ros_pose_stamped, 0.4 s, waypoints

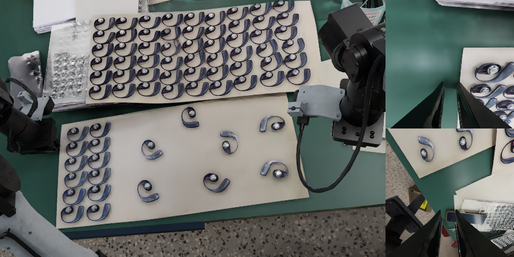R 237 -185 129, -1 -1 -100, 95 -30 0, 26. L 326 454 13, 1 2 -100, 4 -100 -2, 25. Camera 7 -22 732, 41 16 -90, -4 -98 -20
right_pose: {position: {x: 0.2373, y: -0.1852, z: 0.1291}, orientation: {x: 0.808, y: 0.590, z: -0.007, w: 0.003}}
right_gripper: {position: 0.0258}
left_pose: {position: {x: 0.3264, y: 0.4539, z: 0.0134}, orientation: {x: -1.000, y: -0.019, z: -0.004, w: 0.012}}
left_gripper: {position: 0.0247}

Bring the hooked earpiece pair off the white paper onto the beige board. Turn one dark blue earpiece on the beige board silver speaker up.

right_pose: {position: {x: 0.2372, y: -0.1852, z: 0.1291}, orientation: {x: 0.807, y: 0.590, z: -0.008, w: 0.003}}
right_gripper: {position: 0.0254}
left_pose: {position: {x: 0.3187, y: 0.4450, z: 0.0134}, orientation: {x: -1.000, y: -0.017, z: 0.005, w: 0.000}}
left_gripper: {position: 0.0238}
